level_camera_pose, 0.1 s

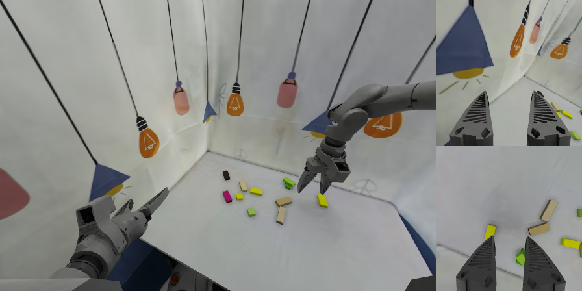R 392 515 436, 0 100 1, -100 0 7, 84. L -235 417 328, 0 38 93, 95 -30 12, 119. Base. Camera 588, 0 55 84, 100 1 0
R598629359500600501400500507084 L441604332500538593595470512119 B500500500

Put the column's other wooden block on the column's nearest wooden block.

R591629358500600500400500498086
